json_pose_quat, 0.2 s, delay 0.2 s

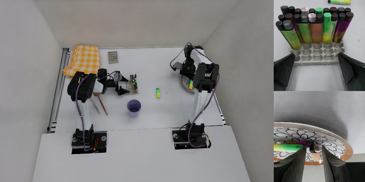R 418 -400 32, -12 -13 -98, 94 -35 -7, 29. L 361 74 27, 10 -98 -17, -99 -10 0, 90. Camera -153 38 917, 47 -3 -88, -4 -100 2
{"right": {"position": [0.418, -0.400, 0.032], "rotation": [0.017, 0.816, 0.572, -0.085], "gripper": 0.029}, "left": {"position": [0.361, 0.074, 0.027], "rotation": [0.433, 0.566, -0.513, 0.479], "gripper": 0.090}}

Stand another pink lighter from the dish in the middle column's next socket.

{"right": {"position": [0.418, -0.401, 0.032], "rotation": [0.018, 0.817, 0.571, -0.085], "gripper": 0.008}, "left": {"position": [0.359, 0.075, 0.017], "rotation": [0.427, 0.582, -0.508, 0.469]}}
